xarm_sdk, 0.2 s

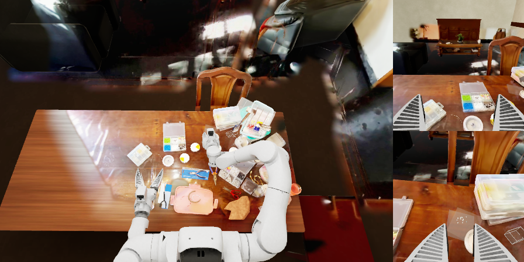R 630 -77 132, 71 2 -71, 8 -100 5, 44. L 345 256 278, 94 -1 -35, -1 -100 1, 119. Camera 50 21 1415, 42 -1 -91, 0 -100 1
right.set_servo_cartesian([630.1, -76.7, 132.0, 176.0, -44.8, 7.3])
right.set_gripper_position(310)
left.set_servo_cartesian([344.5, 256.4, 278.0, 178.0, -69.2, 1.2])
left.set_gripper_position(841)

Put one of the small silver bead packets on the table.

right.set_servo_cartesian([629.8, -48.2, 103.6, 177.4, -44.9, 8.9])
right.set_gripper_position(275)
